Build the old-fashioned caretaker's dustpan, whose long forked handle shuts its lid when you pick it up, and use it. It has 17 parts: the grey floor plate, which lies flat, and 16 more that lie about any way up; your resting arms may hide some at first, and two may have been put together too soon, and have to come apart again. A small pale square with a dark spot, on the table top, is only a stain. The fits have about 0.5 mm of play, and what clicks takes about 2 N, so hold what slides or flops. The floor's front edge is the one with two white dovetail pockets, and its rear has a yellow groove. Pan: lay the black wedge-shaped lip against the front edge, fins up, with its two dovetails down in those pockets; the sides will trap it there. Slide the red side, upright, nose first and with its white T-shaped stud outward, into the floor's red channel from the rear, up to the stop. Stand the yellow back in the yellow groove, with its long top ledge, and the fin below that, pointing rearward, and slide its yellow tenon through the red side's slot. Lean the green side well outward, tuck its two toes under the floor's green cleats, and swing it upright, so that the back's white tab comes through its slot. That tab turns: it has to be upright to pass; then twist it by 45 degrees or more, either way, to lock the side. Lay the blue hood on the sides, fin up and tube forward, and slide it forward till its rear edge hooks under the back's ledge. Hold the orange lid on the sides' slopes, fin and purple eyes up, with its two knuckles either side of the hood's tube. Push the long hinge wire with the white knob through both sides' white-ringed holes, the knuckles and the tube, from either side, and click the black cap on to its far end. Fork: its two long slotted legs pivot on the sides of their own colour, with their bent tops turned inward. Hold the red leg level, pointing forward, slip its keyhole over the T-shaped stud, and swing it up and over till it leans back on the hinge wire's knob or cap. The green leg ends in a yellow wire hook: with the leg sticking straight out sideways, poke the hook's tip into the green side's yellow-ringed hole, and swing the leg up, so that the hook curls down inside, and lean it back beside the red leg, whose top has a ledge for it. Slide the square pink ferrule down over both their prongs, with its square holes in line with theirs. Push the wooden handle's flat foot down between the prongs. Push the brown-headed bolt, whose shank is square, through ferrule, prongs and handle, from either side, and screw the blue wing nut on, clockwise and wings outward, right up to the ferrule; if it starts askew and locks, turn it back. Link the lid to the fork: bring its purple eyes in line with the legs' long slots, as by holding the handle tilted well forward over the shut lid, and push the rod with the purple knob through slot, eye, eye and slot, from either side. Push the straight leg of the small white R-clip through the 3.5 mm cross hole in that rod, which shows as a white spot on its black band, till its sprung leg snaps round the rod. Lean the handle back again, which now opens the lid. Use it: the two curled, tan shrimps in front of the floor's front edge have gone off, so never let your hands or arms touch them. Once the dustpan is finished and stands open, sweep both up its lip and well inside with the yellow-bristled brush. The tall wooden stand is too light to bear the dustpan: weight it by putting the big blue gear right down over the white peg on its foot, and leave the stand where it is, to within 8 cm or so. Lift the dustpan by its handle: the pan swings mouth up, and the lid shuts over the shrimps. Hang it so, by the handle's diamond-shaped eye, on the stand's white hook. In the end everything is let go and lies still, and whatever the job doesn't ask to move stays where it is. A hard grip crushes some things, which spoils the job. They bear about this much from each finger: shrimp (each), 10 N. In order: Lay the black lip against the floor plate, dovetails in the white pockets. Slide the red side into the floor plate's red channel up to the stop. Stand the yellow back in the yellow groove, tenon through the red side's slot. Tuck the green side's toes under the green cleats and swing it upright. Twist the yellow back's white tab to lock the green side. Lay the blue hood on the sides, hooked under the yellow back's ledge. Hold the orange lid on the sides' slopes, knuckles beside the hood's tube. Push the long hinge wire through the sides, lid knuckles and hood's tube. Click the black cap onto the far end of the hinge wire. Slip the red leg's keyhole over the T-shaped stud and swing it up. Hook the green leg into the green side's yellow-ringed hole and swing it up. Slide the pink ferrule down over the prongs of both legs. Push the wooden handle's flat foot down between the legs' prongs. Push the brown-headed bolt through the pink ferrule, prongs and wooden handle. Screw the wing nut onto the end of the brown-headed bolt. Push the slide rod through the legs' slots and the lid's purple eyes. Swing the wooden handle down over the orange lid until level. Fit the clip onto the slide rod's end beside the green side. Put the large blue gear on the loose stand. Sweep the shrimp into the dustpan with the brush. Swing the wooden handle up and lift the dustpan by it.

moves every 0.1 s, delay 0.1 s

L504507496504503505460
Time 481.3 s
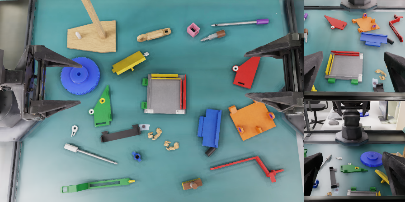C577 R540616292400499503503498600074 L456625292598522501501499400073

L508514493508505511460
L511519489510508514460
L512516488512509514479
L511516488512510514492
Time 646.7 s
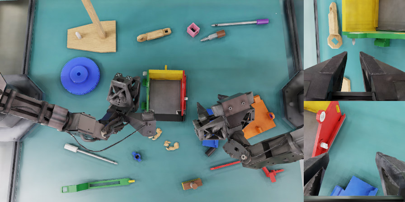C577 R534674291476563574596503528058 L482676309542551575498583445013

R506495492487519499500
R505499488486518499500
R505502485485517498500
R504505484485515498500
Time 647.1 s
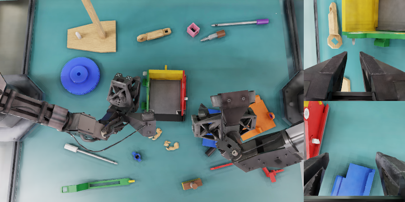C577 R536674287491573568600504509058 L482676309542551575498583445013

R502507484487514498500
R501508487490511498500
R500508489492508498500
R500507491493507499500
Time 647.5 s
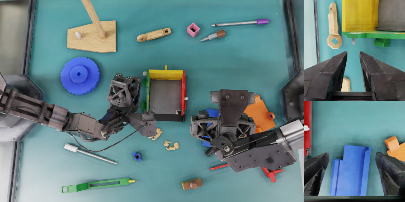C577 R537676281503583556600501493058 L482676309542551575498583445013

R499506493495506499500
R499506494495506499500
R498506494495506499500
R498506494495506500500
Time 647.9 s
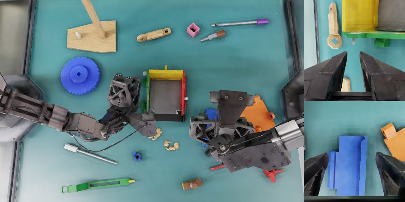C577 R538678278507585552599499488058 L482676309542551575498583445013

R498504495496504500500
R497503497498503500500
R497501499
R497500500
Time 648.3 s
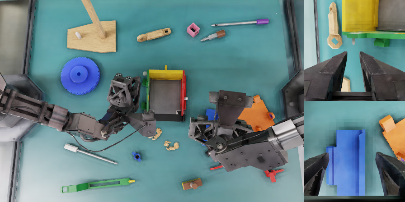C577 R538679277510587549599498484058 L482676309542551575498583445013

R497500501
R497500501
R498500501
hold
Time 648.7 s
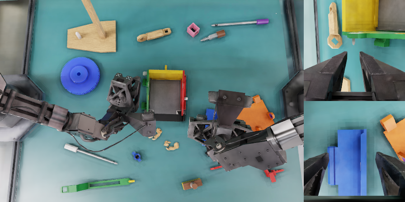C577 R537679277510587548599498483058 L482676309542551575498583445013

hold
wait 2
R501507504
R502513508501500501500
R502513508
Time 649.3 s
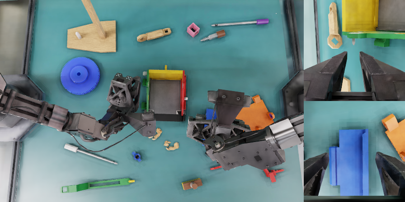C577 R536680278509587548598499482058 L482676309542551575498583445013

R505513509
R505513509
R506512509
R505511507
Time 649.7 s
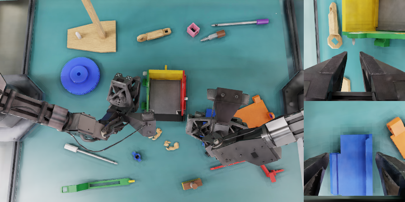C577 R536683280508587548598500482058 L482676309542551575498583445013

R505510507
R505509506
R506509506
R506509507
